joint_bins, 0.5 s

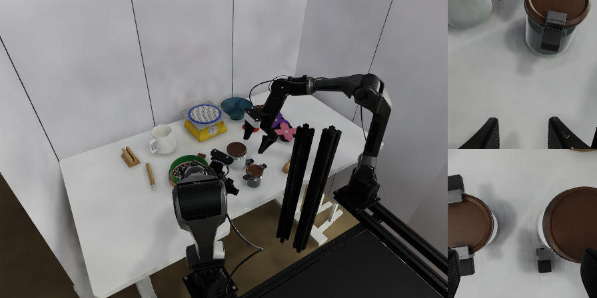R joints 32 97 -75 23 59 -67, 277 -42 133, 1 44 -90, 100 0 1, 80. L joints -22 70 -28 -54 33 88, 202 119 77, 24 -60 -76, -92 -38 1, 31. Camera -393 497 848, 64 -40 -66, -53 -85 0

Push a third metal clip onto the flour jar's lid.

128 147 108 122 122 151 229 149 112 141 148 128 106 81
